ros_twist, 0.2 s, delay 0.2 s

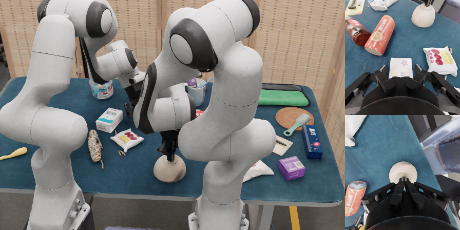R 219 -76 74, 0 0 -100, -89 46 0, 1. L 480 47 22, -38 -43 -82, -75 66 0, 85. Camera -871 -207 1088, 79 9 -61, 11 -99 0

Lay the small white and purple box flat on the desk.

right_twist: {linear: {x: 0.000, y: 0.000, z: 0.000}, angular: {x: 0.00, y: 0.00, z: 0.00}}
right_gripper: {position: 0.000}
left_twist: {linear: {x: -0.002, y: 0.001, z: 0.000}, angular: {x: 0.00, y: 0.00, z: 0.00}}
left_gripper: {position: 0.045}
